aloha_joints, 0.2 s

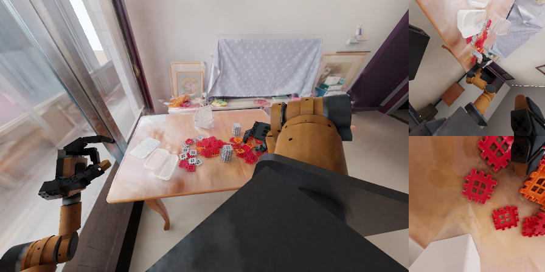R joints -111 92 7 92 110 -93 79, 392 -711 19, 10 -7 -99, -96 24 -12, 69, tips -95 -71 152, -118 -142 154, -93 -161 152, -38 -90 42, -19 -109 35. L joints -90 -103 -95 93 21 43 89, 523 40 328, -39 -92 2, 92 -39 10, 69, tips -93 70 152, -117 143 154, -92 160 151, -37 91 42, -18 109 35. Torso joints 476. Base. Head -38 42. Camera 79 -39 685, 59 -46 -66, -61 -79 0
[-1.571, -1.793, -1.658, 1.617, 0.367, 0.743, 1.552, 0.46, -0.093, 0.070, 0.152, -0.117, 0.143, 0.154, -0.092, 0.160, 0.151, -0.037, 0.091, 0.042, -0.018, 0.109, 0.035, -1.941, 1.604, 0.119, 1.600, 1.923, -1.623, 1.372, 0.46, -0.095, -0.071, 0.152, -0.118, -0.142, 0.154, -0.093, -0.161, 0.152, -0.038, -0.090, 0.042, -0.019, -0.109, 0.035, 0.476, 0.000, 0.000, 0.000, -0.662, 0.733]

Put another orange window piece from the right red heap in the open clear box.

[-1.571, -1.793, -1.658, 1.617, 0.367, 0.743, 1.552, 0.45, -0.093, 0.070, 0.152, -0.118, 0.143, 0.154, -0.092, 0.160, 0.151, -0.037, 0.091, 0.042, -0.018, 0.109, 0.035, -1.938, 1.605, 0.117, 1.596, 1.920, -1.623, 1.366, 0.41, -0.094, -0.070, 0.152, -0.114, -0.137, 0.152, -0.088, -0.155, 0.152, -0.038, -0.091, 0.042, -0.019, -0.109, 0.035, 0.476, 0.000, 0.000, 0.000, -0.661, 0.733]
